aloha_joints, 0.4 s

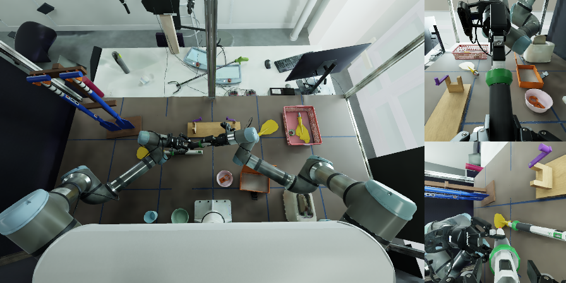R joints 40 -49 84 -18 127 101, 470 43 288, 1 86 -51, -1 -51 -86, 70. L joints -47 -118 -82 -182 -135 -14, 470 130 241, -2 -85 -52, -100 2 1, 37. Camera 152 -4 1276, 32 0 -95, -2 -100 -1
[-0.825, -2.061, -1.429, -3.172, -2.350, -0.239, 0.42, 0.701, -0.858, 1.467, -0.317, 2.220, 1.760, 0.79]

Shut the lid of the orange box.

[-0.825, -2.061, -1.429, -3.172, -2.350, -0.239, 0.00, 0.849, -1.049, 1.737, -0.643, 2.492, 1.337, 0.72]
